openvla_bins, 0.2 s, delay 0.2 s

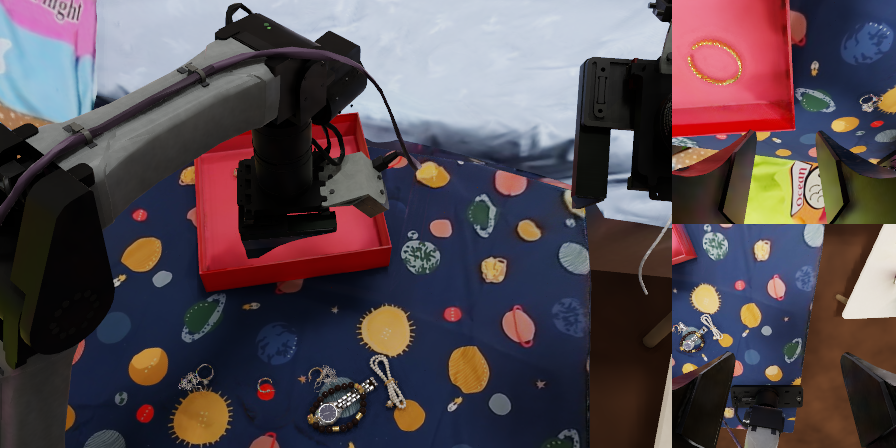R 244 -23 498, 6 8 100, 99 9 -7, 87. L -90 8 710, -2 58 81, 9 81 -58, 49. Camera 708, 0 -55 -83

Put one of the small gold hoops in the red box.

128 128 128 128 128 128 255 133 167 124 129 127 128 116
